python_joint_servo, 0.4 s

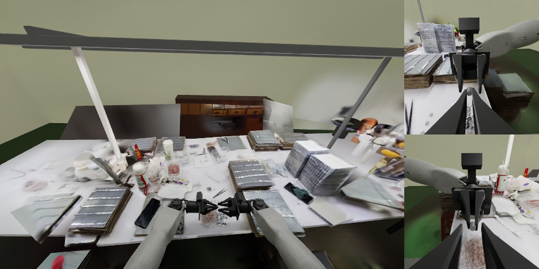R joints -13 -22 23 71 -26 13 77, 540 -60 137, 0 100 -1, 100 0 -1, 28. L joints 14 14 -25 -70 18 -12 72, 541 -36 136, 0 -100 -1, -100 0 0, 8. Torso joints -206. Base. Camera 150 57 828, 86 -2 -52, -1 -100 2
right.servo_j([-0.231, -0.390, 0.397, 1.233, -0.446, 0.233, 1.348])
right.gripper.move(0.028)
left.servo_j([0.245, 0.247, -0.429, -1.224, 0.319, -0.206, 1.262])
left.gripper.move(0.008)
torso.move(-0.206)
base.move(0.000, 0.000, 0.000)

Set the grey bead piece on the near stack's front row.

right.servo_j([-0.231, -0.390, 0.396, 1.233, -0.446, 0.233, 1.344])
right.gripper.move(0.003)
left.servo_j([0.242, 0.251, -0.429, -1.234, 0.316, -0.202, 1.260])
left.gripper.move(0.002)
